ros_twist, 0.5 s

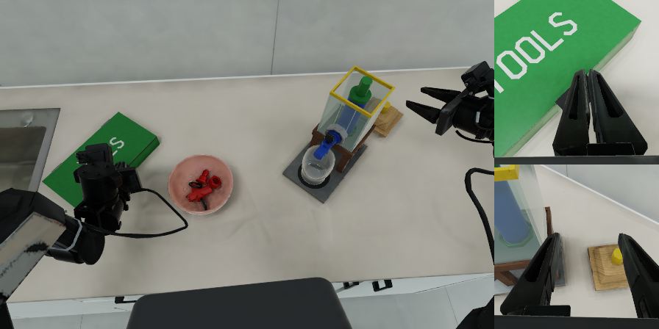R 493 -400 206, 77 54 -33, 58 -82 2, 45. L 460 250 83, 86 7 -50, 9 -100 0, 3. Camera 98 -2 722, 47 -4 -88, -9 -100 0

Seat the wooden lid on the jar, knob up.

right_twist: {linear: {x: 0.098, y: -0.065, z: -0.193}, angular: {x: 0.00, y: 0.00, z: 0.27}}
right_gripper: {position: 0.046}
left_twist: {linear: {x: 0.000, y: 0.000, z: 0.001}, angular: {x: 0.00, y: 0.00, z: 0.00}}
left_gripper: {position: 0.002}
